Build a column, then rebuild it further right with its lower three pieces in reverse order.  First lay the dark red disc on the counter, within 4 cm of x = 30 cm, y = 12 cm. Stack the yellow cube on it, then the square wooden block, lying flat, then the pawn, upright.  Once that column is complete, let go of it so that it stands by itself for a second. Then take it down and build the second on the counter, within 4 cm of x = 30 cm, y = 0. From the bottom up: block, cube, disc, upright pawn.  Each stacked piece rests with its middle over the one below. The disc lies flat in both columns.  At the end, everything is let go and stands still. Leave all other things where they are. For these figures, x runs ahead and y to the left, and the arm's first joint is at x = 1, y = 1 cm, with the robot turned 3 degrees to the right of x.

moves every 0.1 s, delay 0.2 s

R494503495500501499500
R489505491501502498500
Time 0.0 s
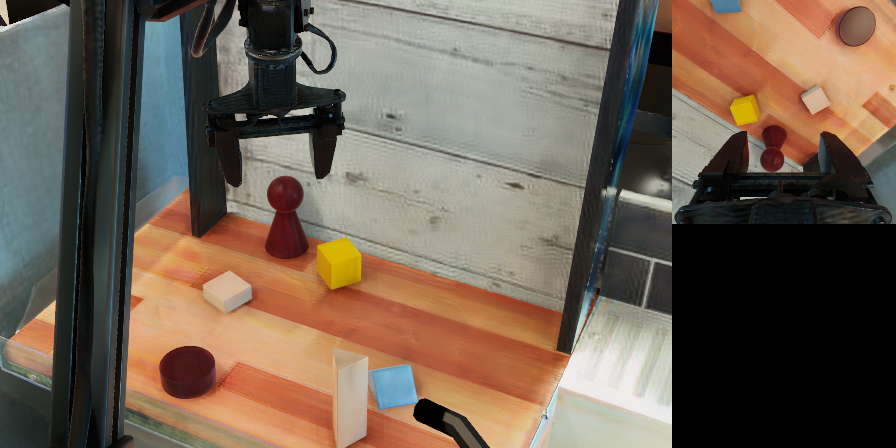C535 R489593408498600508402500482056

R484513481499505499500
R479515476499507500500
R485509483499504499500
R486509483499503499500
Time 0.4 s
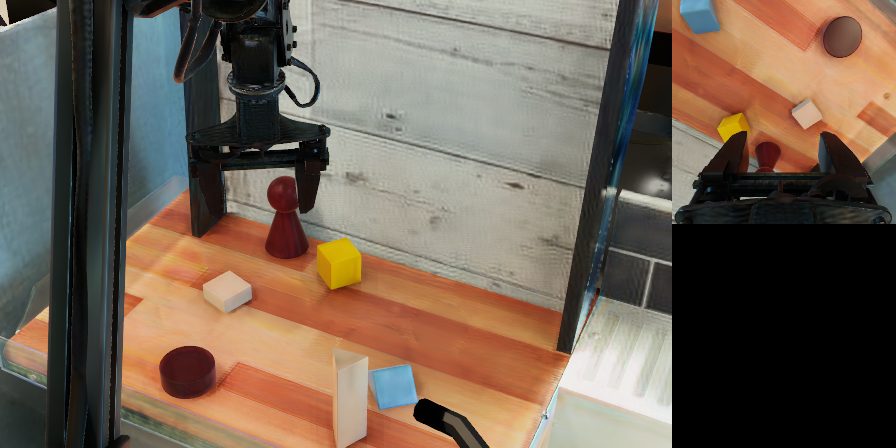C535 R485599403498600506400499491056

R484513479499506499500
R482517474498506500500
R482517477498505500500
R484516480498505500500
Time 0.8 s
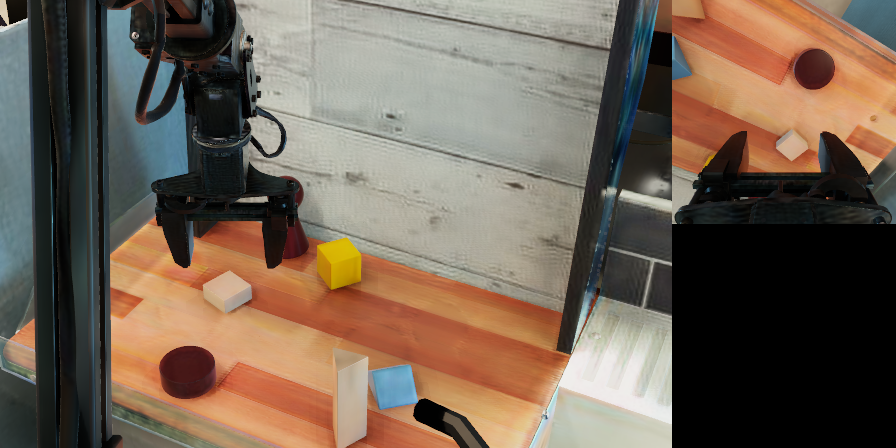C535 R480605394499600504400499501056

R487514483498504500500
R491509489
R493508491499501499500
R494509492498502499500
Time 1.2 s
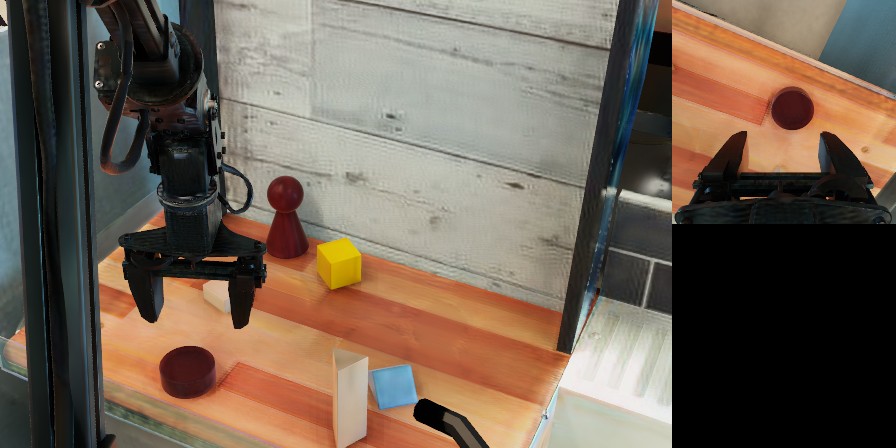C535 R475611387499600502400499509056

R494509492
R496508494499500500500
R497506495
R498506496
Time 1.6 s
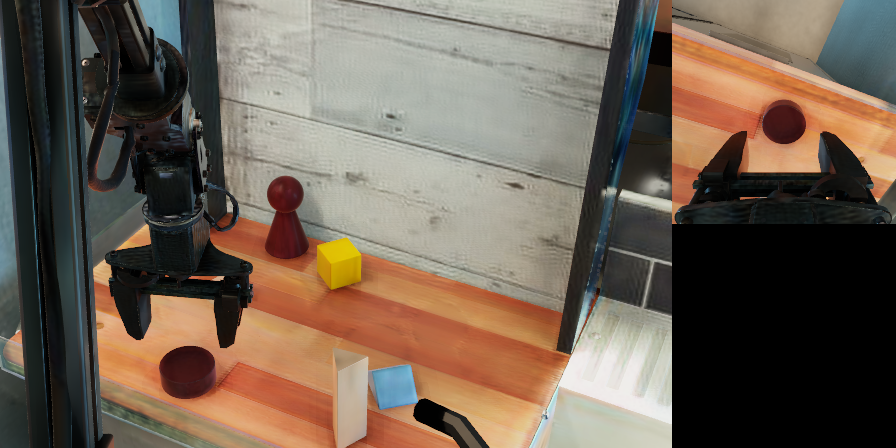C535 R473613385499600502401499513056

R497507497
R498507497
R501505498
R503503499
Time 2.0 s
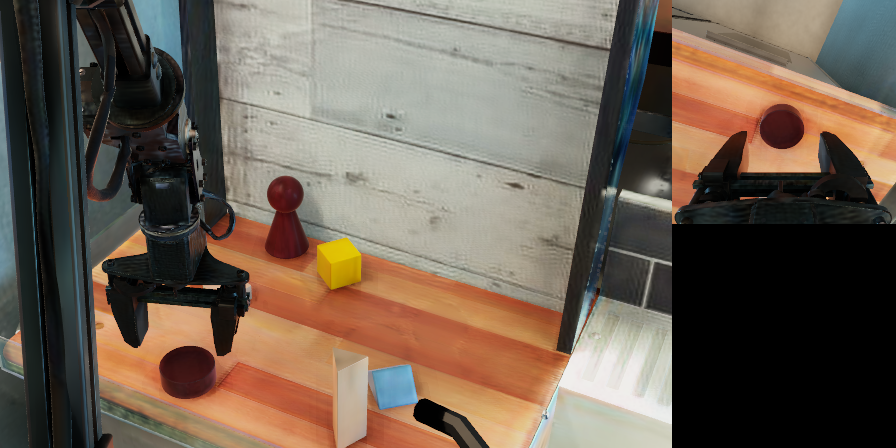C535 R472614384499600503401499513056

R502502500
R502502500
R501502499
R501502499
hold
R502502500
R502502500
hold
R501501499
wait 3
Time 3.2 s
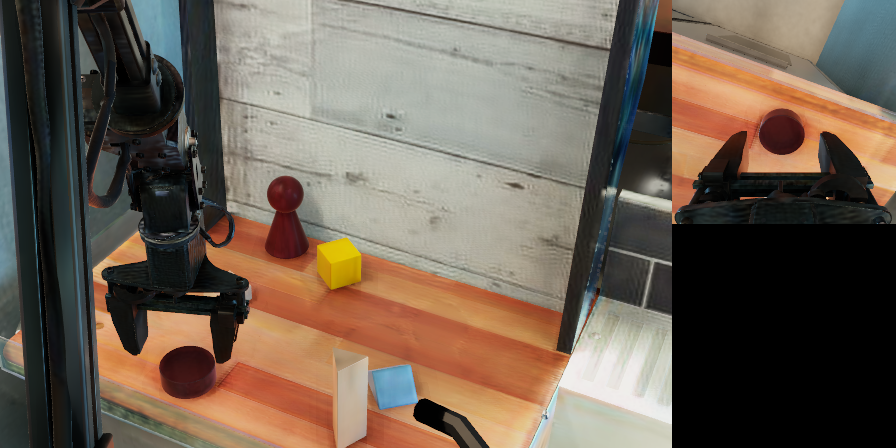C535 R472615384499600502401499513056

R504505505501500500500
R506509508502500500500
R505509506
R503508504
R503508504
R503508503
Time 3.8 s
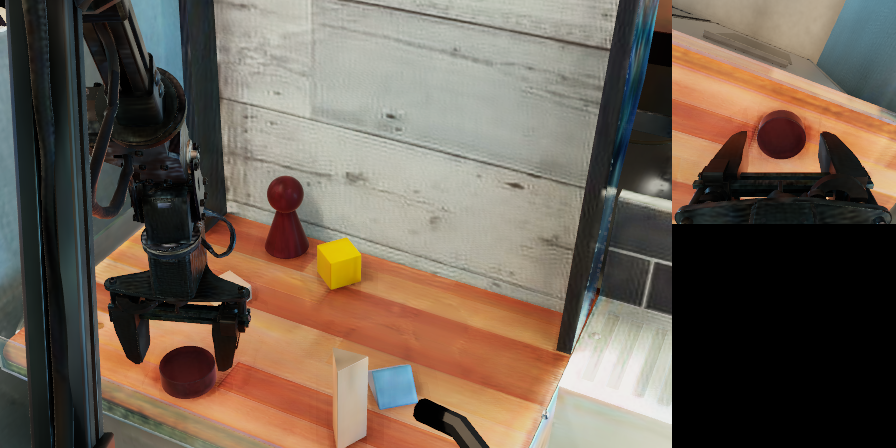C535 R472618385499600502401499512056

R502508502
R502507502
R501506500
R500504498499500500500
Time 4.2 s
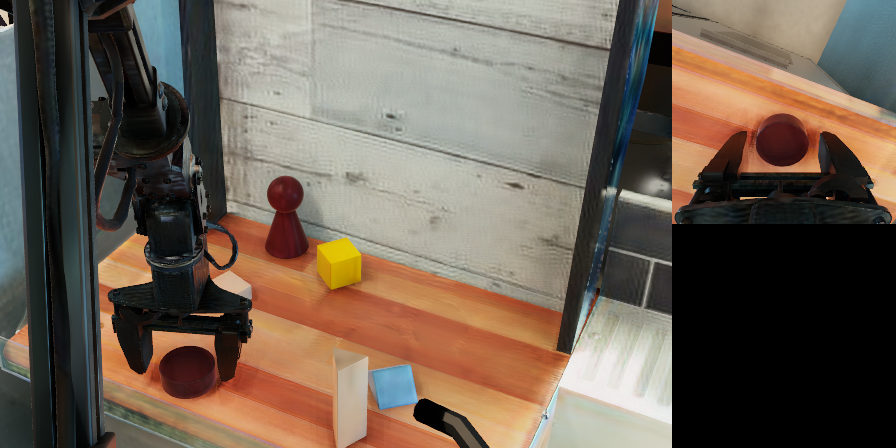C535 R472621385499600502401499511056

R501502498
hold
hold
hold
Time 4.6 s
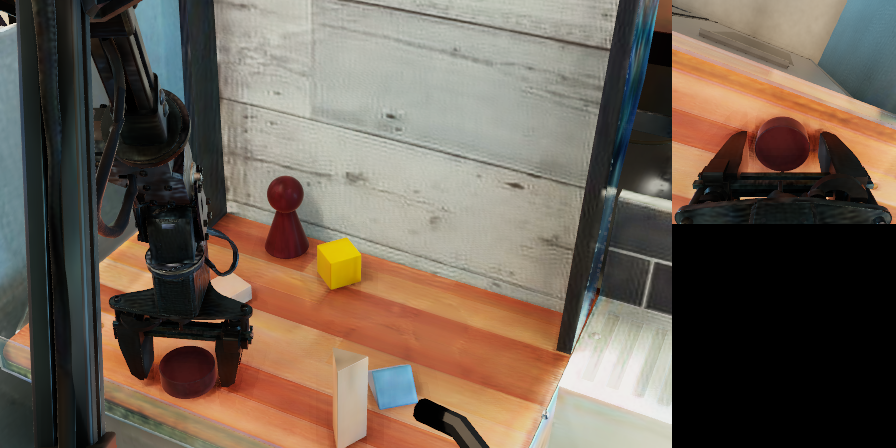C535 R472622385499600503401499511056

R501501500500500500460
R500500500500500500460
R500500500500499500460
R501500500500499500461
R501500500500500500461
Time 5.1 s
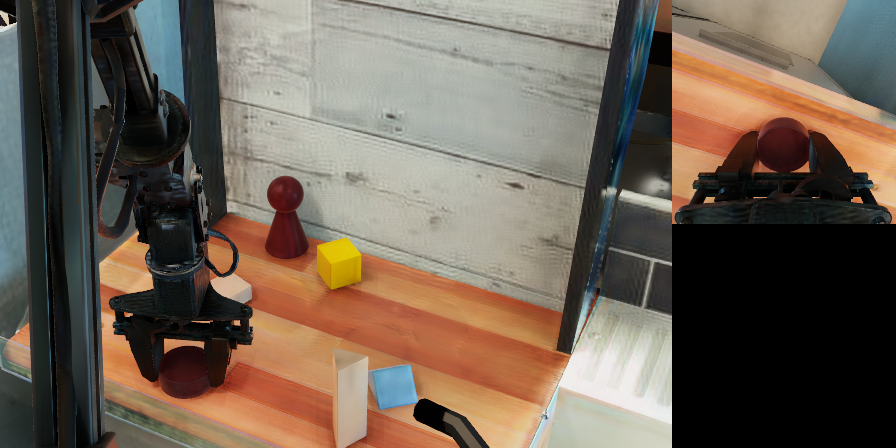C535 R472622385499600502401499511040

R501500500500500500461
R502491497499499500490
R504482495498498500490
R513476496500494500490
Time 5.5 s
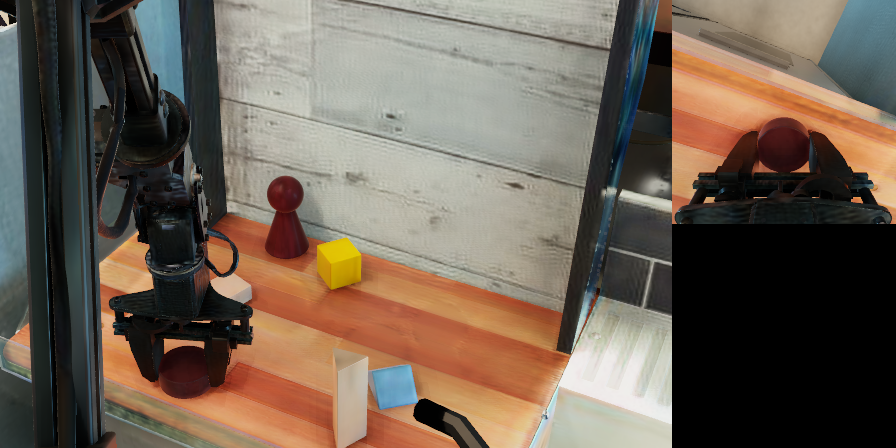C535 R472622385499600502401499511040

R523475498502490501490
R530487498502490501490
R530499497502493500490
R526506495501495500490
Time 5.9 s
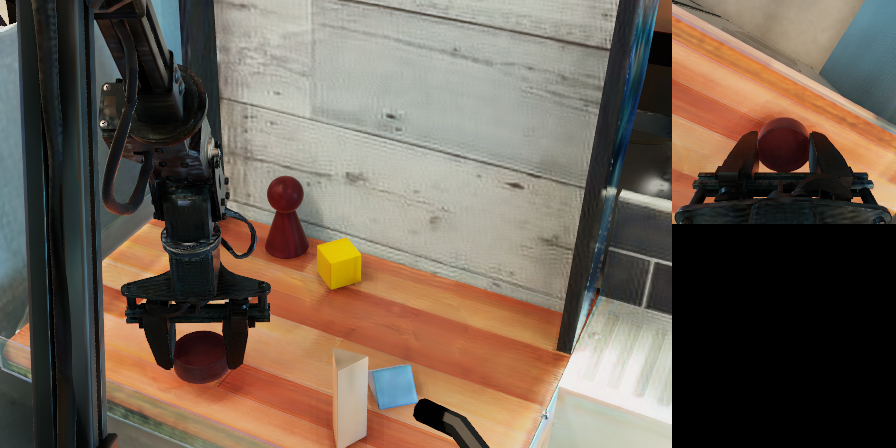C535 R477617383499600500400499496040

R518505497500497500490
R511507498
R507509499501500500490
R505510499
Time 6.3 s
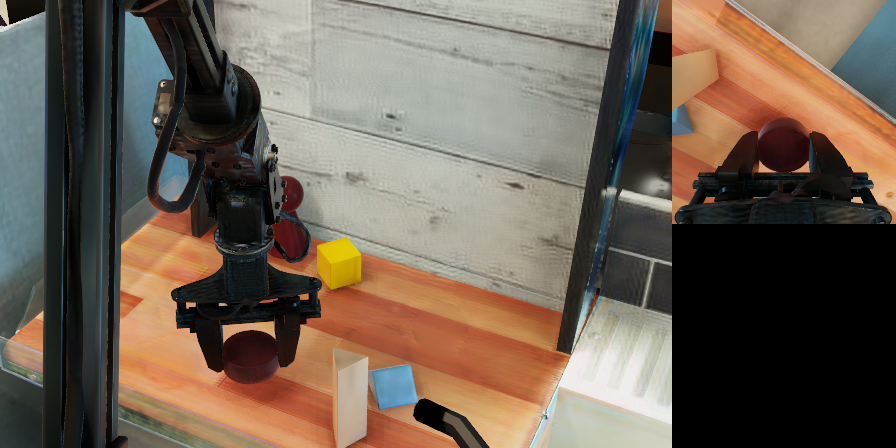C535 R485617383499600502401499488040

R504509498500499500490
R502509498
R502509499
R501507499
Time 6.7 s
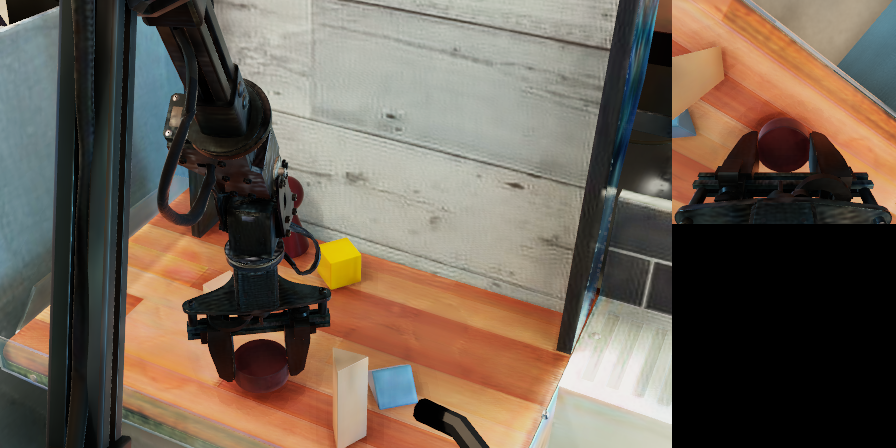C535 R486620383500600503401500486040

R500504500
R498503501
R499501501
hold
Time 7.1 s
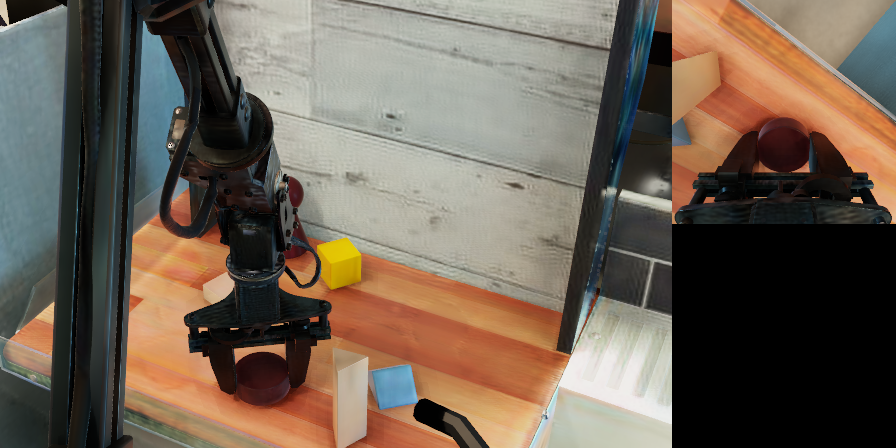C535 R486622383500600502401500486040

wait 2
R499500501500500500517
R499500500500499500517
R500500500500499500515
hold
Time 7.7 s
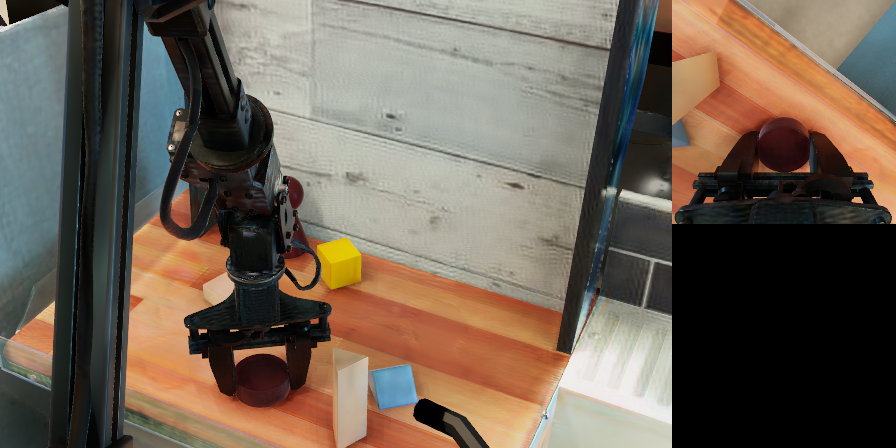C535 R486622383499600502401500486047

hold
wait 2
R500492498499500500500
R501483496498501500500
R505474506501500500500
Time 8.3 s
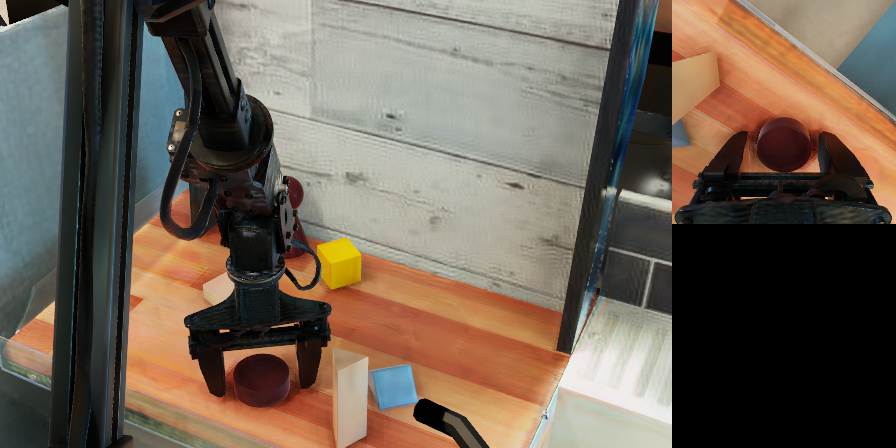C535 R486622383499600502401500486055

R509468516505498501500
R516474527506497501500
R522482534507498501500
R520491527505499501500
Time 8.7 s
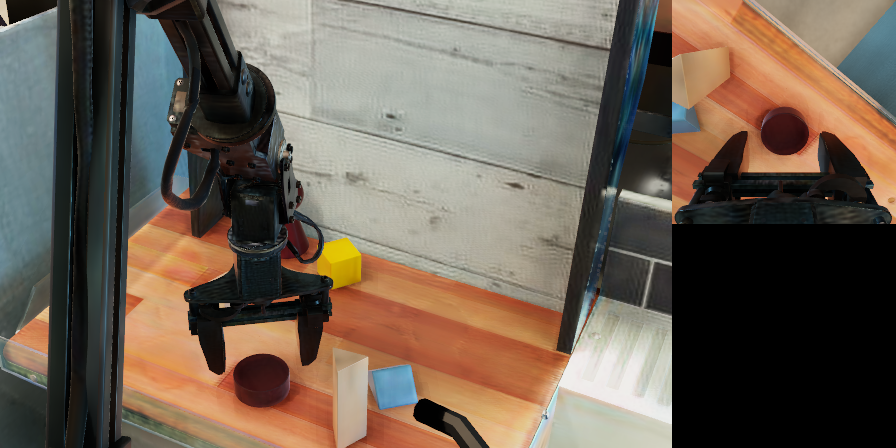C535 R487616385498600501402498482055

R520495525504499501500
R520499528504498501500
R520500527504499501500
R518501522503499501500
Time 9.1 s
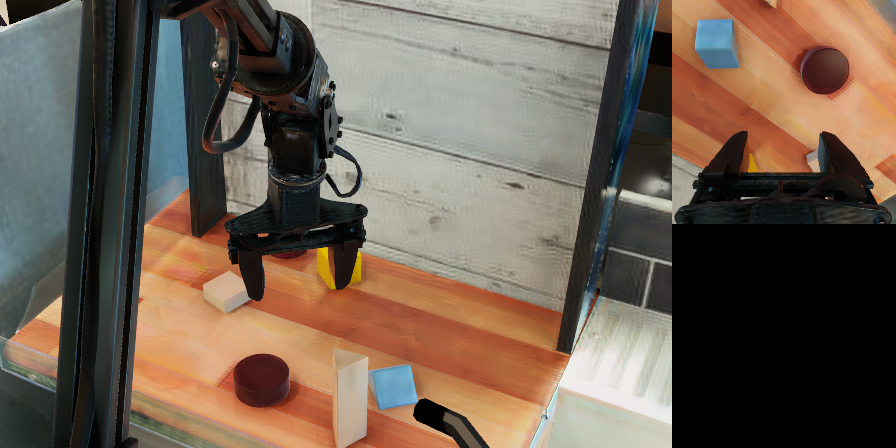C535 R493610397497599511403499477055

R516503519502499502500
R515502517502499501500
R510502509
R508503507501501501500
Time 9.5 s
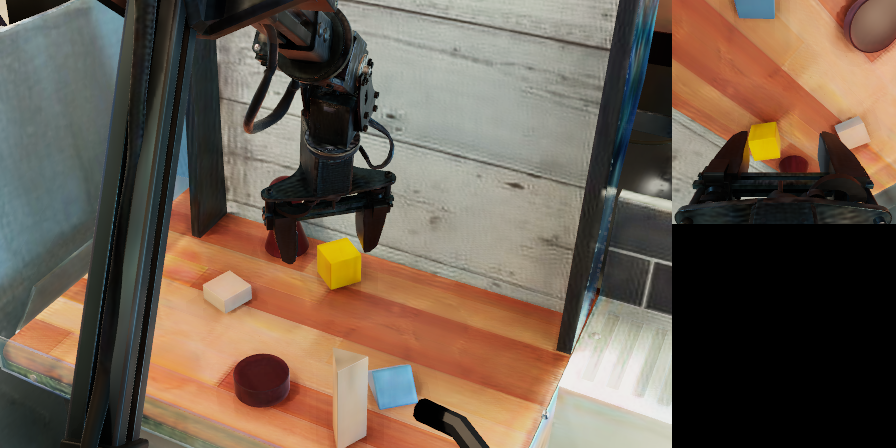C535 R498609407495599516404499474055

R507503508
R508503509501500500500
R506503504
R504503503501500500500
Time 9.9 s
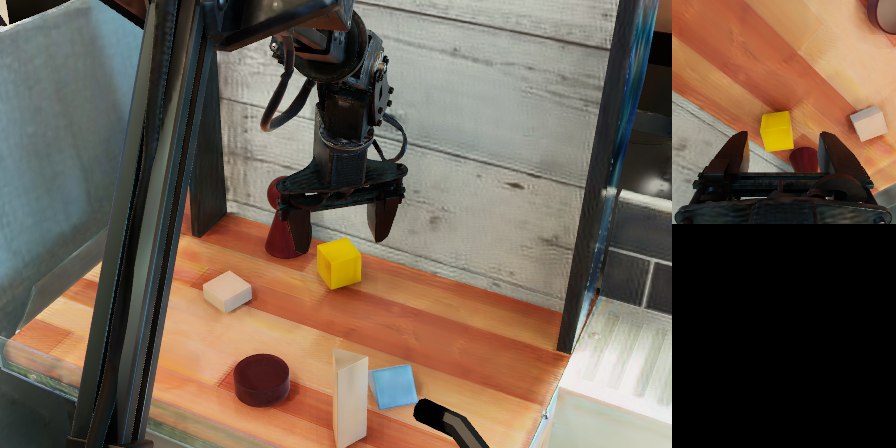C535 R501610411494598518404499473055

R504504505
R505504506502501499500
R502504502
R499504499499500500500
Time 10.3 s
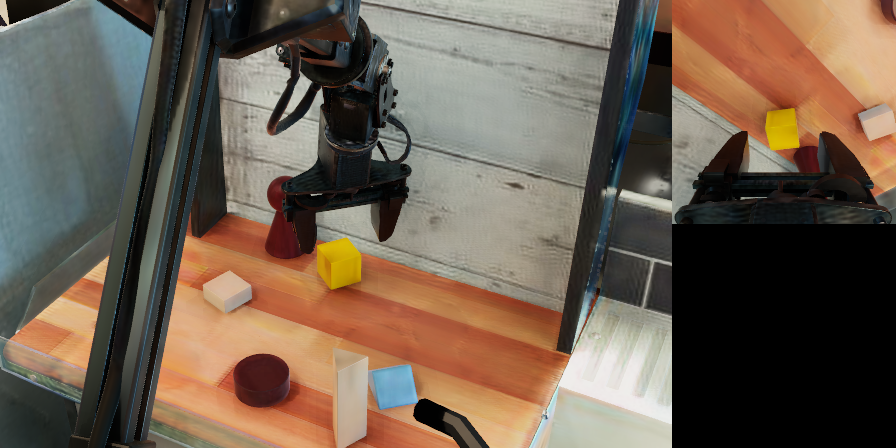C535 R501611413494598519404499472055

R498502499
R499502499
hold
hold
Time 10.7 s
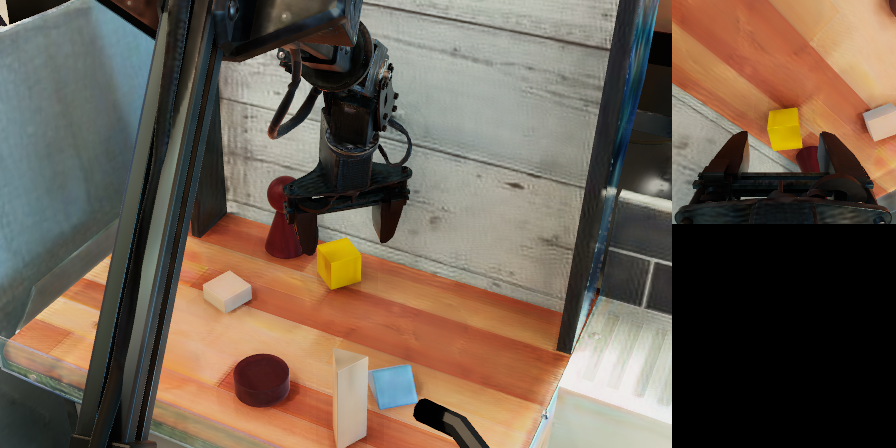C535 R501612413494598520404500472055

R499509500500499500500
R498516500
R498514500
R497511502500498500500
R496510504
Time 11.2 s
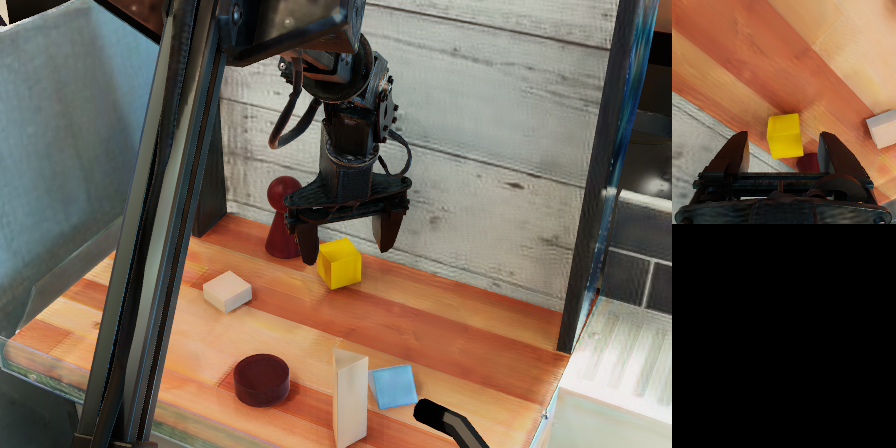C535 R501615413494598519404500472055

R497510504501498500500
R498507504
R498505503
R498506503
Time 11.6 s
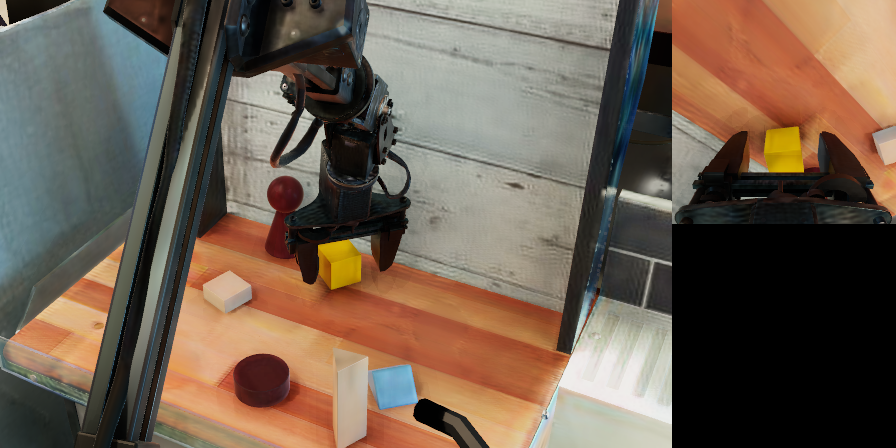C535 R501620413494598518404500471055

R498505503
R499504501
R501503498499501500500
R500502499
